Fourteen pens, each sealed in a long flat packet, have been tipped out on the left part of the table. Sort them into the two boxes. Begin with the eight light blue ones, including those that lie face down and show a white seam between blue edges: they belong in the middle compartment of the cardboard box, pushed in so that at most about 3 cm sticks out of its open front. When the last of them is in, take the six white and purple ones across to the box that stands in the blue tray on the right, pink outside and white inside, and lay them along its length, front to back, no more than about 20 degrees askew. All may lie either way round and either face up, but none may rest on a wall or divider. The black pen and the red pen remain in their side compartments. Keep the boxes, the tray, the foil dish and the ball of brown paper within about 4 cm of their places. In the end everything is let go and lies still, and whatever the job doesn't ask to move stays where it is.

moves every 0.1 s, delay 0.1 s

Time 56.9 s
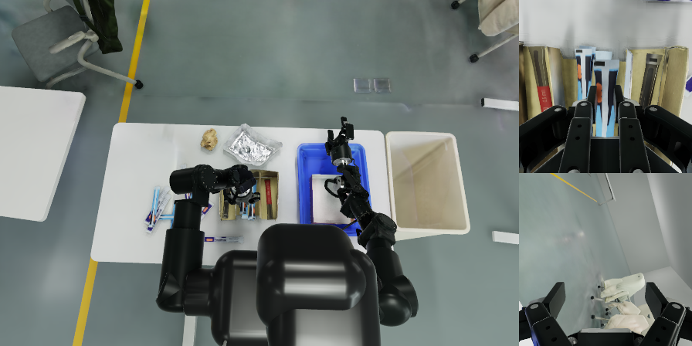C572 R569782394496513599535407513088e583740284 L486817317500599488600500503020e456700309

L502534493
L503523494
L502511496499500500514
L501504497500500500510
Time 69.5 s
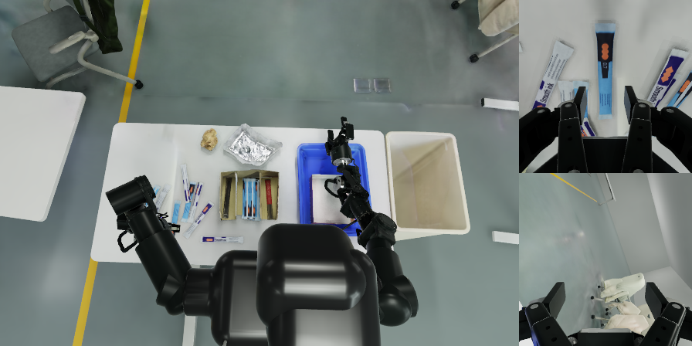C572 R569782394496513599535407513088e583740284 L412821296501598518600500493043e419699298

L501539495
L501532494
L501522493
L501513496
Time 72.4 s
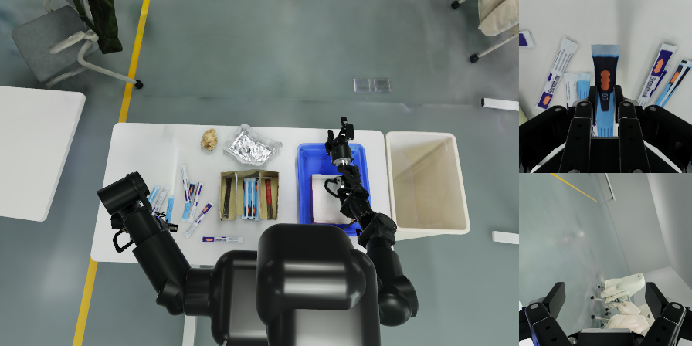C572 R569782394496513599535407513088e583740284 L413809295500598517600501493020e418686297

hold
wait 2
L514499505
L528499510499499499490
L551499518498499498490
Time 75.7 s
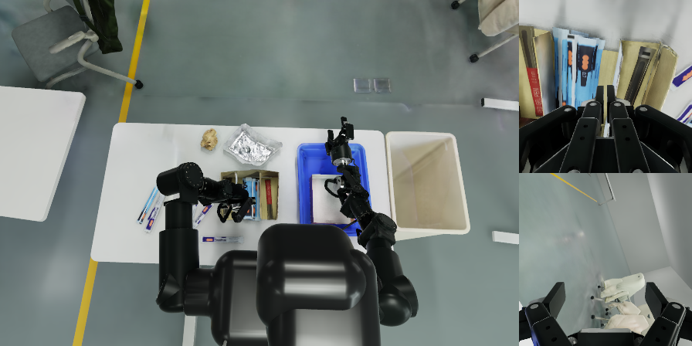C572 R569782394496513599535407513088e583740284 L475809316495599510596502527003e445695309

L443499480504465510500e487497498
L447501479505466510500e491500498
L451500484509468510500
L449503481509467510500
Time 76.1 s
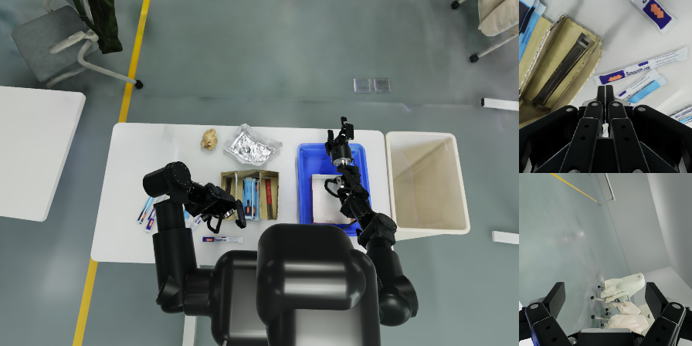C572 R569782394496513599535407513088e583740284 L453808310474596513570509571003e441694308

L445512475510466509500
L441515484515466512500e533513506
L442517485515472511500e515523502
L447518486512479509500e499528498
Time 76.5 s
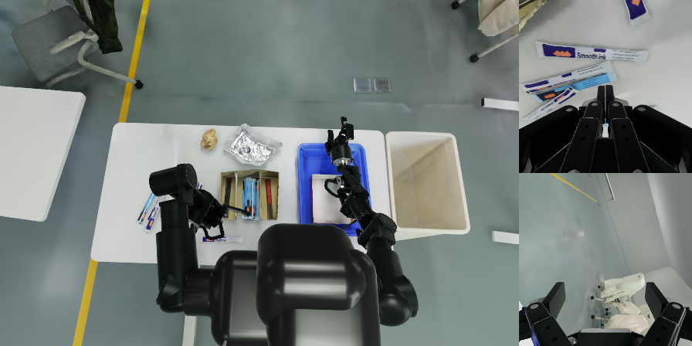C572 R569782394496513599535407513088e583740284 L433814304459590512533502594003e443697308

L474511488504491504500
L495504496
hold
hold
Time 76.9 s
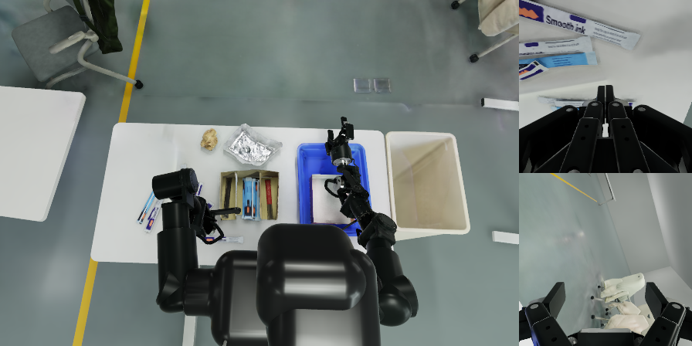C572 R569782394496513599535407513088e583740284 L426817300455589512526500597003e443704308

hold
L499516501
L499533501
L500540497e518536494
L500539496e520535493
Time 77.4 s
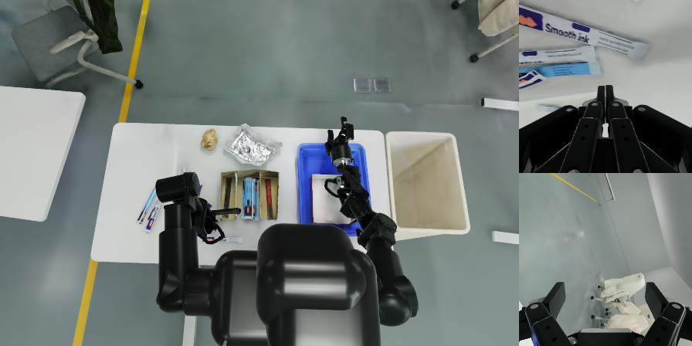C572 R569782394496513599535407513088e583740284 L425827301455588512525499597003e445710306

L504527498
L503515497
L502506503
L502502510
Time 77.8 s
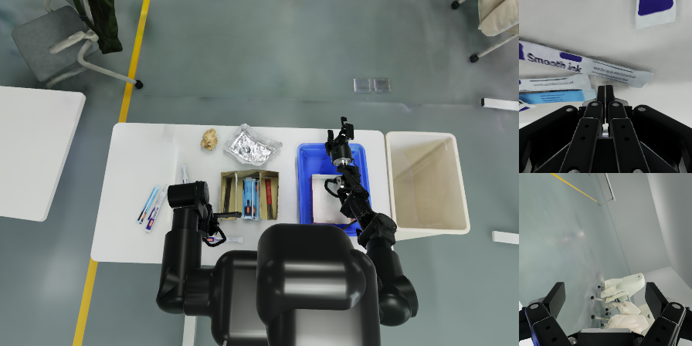C572 R569782394496513599535407513088e583740284 L426834301455589512525500597003e449718305

L504500519
L505500525
L506500527
L506499526
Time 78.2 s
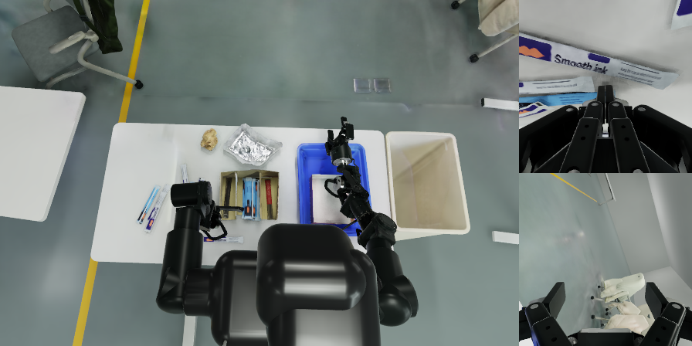C572 R569782394496513599535407513088e583740284 L427835309455589511525500597003e451717305

L505499522
L504499518
L502499509
L501498503
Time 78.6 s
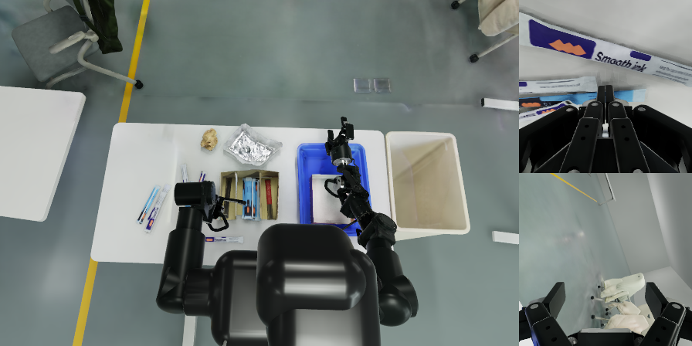C572 R569782394496513599535407513088e583740284 L429834316455589512525500597003e453716305

hold
hold
hold
hold
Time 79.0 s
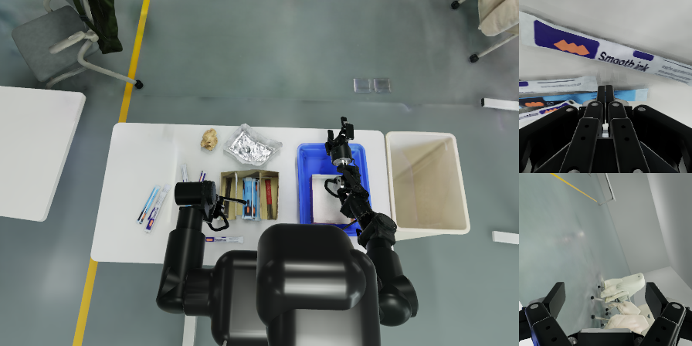C572 R569782394496513599535407513088e583740284 L429834316455589512526500597003e454714306

L499485500
L499470500499501500500
L500471503494515497540
L501480505490528494540
L499486501489531494528
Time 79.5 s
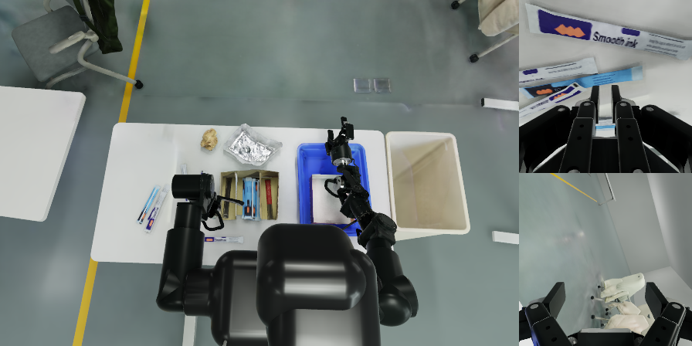C572 R569782394496513599535407513088e583740284 L429825315462592513546507588034e453705308

L499488501490532493509e486480502
L499490501491533493500e481483501
L495490500492531494500
L496491499494532494500
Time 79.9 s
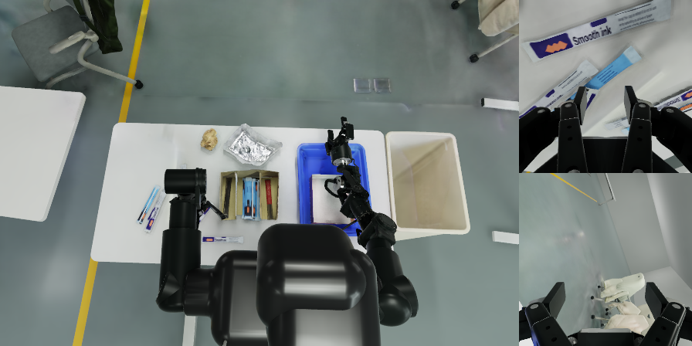C572 R569782394496513599535407513088e583740284 L429821314478596514583511554043e450699309

L497491499495534493500
L495493497497534494500e486494499
L494494497498533494500e483497498
L490496495499526495500
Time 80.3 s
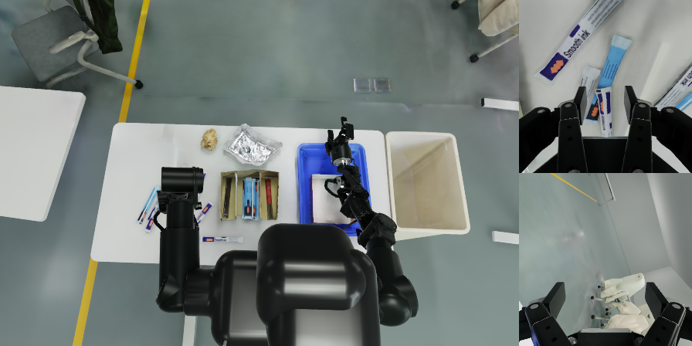C572 R569782394496513599535407513088e583740284 L427817312496599516600504505043e447697309

L490498497501521497500
L495500498501511498500
L498501498
hold
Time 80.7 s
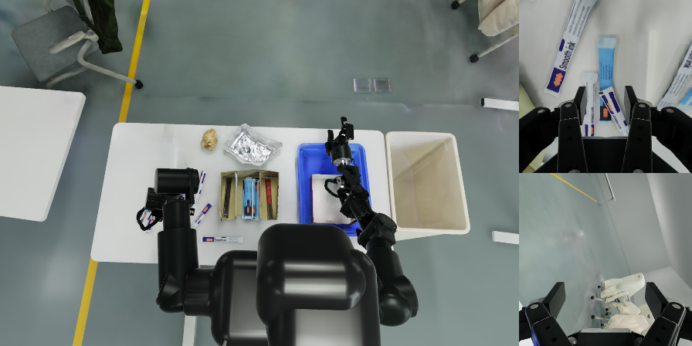C572 R569782394496513599535407513088e583740284 L424817311502599517599501487043e445698308

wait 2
L501511500
L501522500
L501534498
L501540496
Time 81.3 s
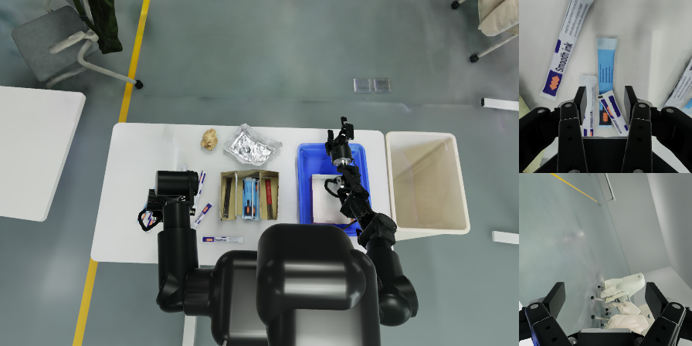C572 R569782394496513599535407513088e583740284 L424824313502598518599501487043e443704307

L501532495e490526492
L501521494e490516494
L497512498
L499508498
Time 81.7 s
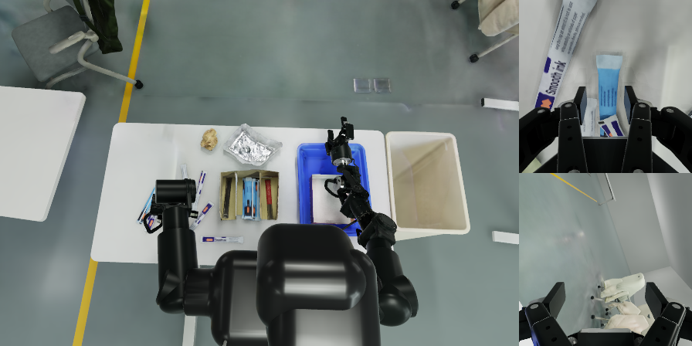C572 R569782394496513599535407513088e583740284 L425834312502598517599500487043e441712305

L500505499499500500460
L501502499499500500460
L502501500500500500471
L502501499500500500482
